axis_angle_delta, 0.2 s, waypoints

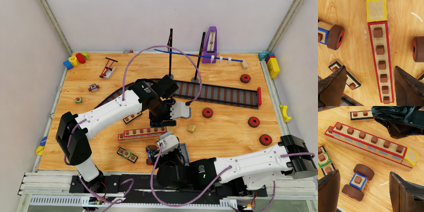R 99 33 201, 83 49 -26, 51 -86 0, 56. L 232 29 157, 12 -34 -93, -99 1 -13, 55. Camera -178 10 953, 51 3 -86, 2 -100 -2

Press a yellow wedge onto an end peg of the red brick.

right position: 0.0 0.0 0.0; gripper: 5.6
left position: -1.0 -2.4 1.0; rotation: 0.17 -0.10 -0.98 6.8; gripper: 5.6
